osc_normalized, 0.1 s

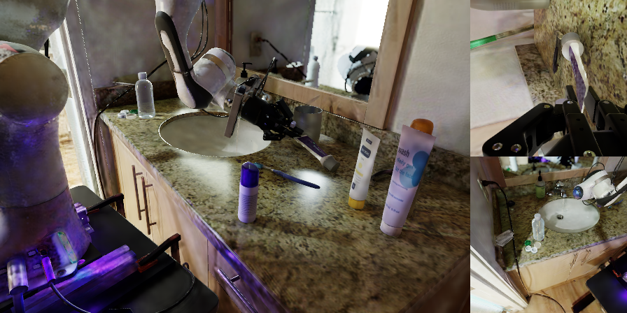R 592 -158 66, 20 -93 -31, 2 32 -95, 17. Camera -98 -572 379, 66 61 -44, 69 -73 1

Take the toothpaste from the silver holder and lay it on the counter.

[-0.017, -0.063, 0.142, 0.103, -0.008, -0.035, 0.36]
